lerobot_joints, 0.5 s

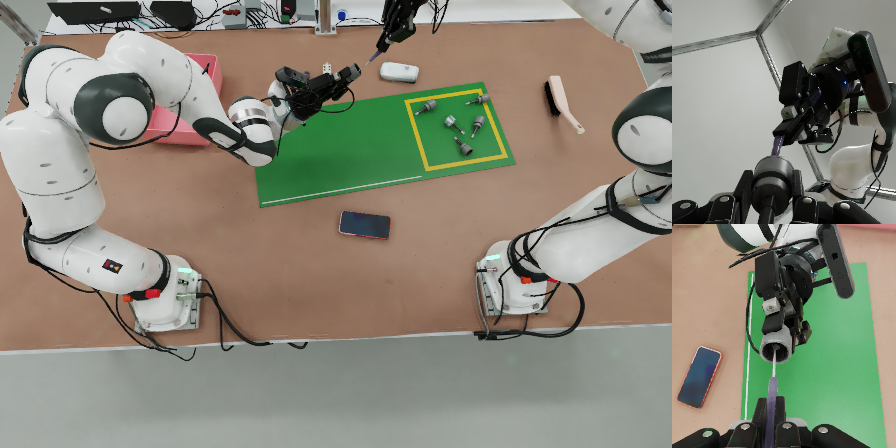R joints 39 4 -8 -95 26 100 -71, 447 -115 431, -19 38 -90, 98 16 -13, 10. L joints -26 33 -14 -122 -137 79 95, 429 -39 361, 10 -81 58, -39 51 77, 32. Camera -174 26 1018, 31 -2 -95, -4 -100 1
{"right_j1.pos": 39.2, "right_j2.pos": 4.4, "right_j3.pos": -8.1, "right_j4.pos": -95.2, "right_j5.pos": 26.1, "right_j6.pos": 100.4, "right_j7.pos": -71.0, "right_grip.pos": 11, "left_j1.pos": -26.1, "left_j2.pos": 32.6, "left_j3.pos": -14.1, "left_j4.pos": -122.4, "left_j5.pos": -137.4, "left_j6.pos": 78.6, "left_j7.pos": 95.3, "left_grip.pos": 36}

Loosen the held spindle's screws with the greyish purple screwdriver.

{"right_j1.pos": 40.4, "right_j2.pos": -2.2, "right_j3.pos": -6.7, "right_j4.pos": -103.9, "right_j5.pos": 22.1, "right_j6.pos": 109.6, "right_j7.pos": -79.2, "right_grip.pos": 0, "left_j1.pos": -24.1, "left_j2.pos": 35.3, "left_j3.pos": -16.8, "left_j4.pos": -119.3, "left_j5.pos": -135.3, "left_j6.pos": 78.7, "left_j7.pos": 74.9, "left_grip.pos": 0}
